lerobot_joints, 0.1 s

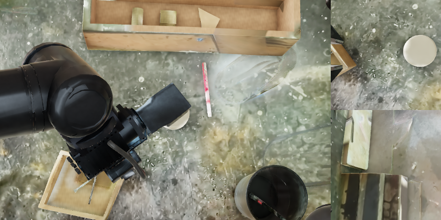R joints 0 -9 0 -117 -9 42 5, 565 -226 113, 95 16 -28, 16 -99 -2, 107. L joints -100 64 -117 -135 131 67 48, 223 223 78, -1 -1 -100, -81 -59 1, 32. Camera 154 192 842, 20 -7 -98, -1 -100 7
{"right_j1.pos": -0.4, "right_j2.pos": -8.6, "right_j3.pos": -0.4, "right_j4.pos": -117.3, "right_j5.pos": -9.3, "right_j6.pos": 42.2, "right_j7.pos": 5.1, "right_grip.pos": 100, "left_j1.pos": -100.4, "left_j2.pos": 63.9, "left_j3.pos": -116.7, "left_j4.pos": -134.9, "left_j5.pos": 130.7, "left_j6.pos": 66.6, "left_j7.pos": 47.5, "left_grip.pos": 30}

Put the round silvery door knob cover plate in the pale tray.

{"right_j1.pos": -0.4, "right_j2.pos": -8.6, "right_j3.pos": -0.4, "right_j4.pos": -117.3, "right_j5.pos": -9.3, "right_j6.pos": 42.2, "right_j7.pos": 5.1, "right_grip.pos": 100, "left_j1.pos": -99.1, "left_j2.pos": 50.6, "left_j3.pos": -115.1, "left_j4.pos": -125.9, "left_j5.pos": 132.7, "left_j6.pos": 62.9, "left_j7.pos": 46.4, "left_grip.pos": 53}
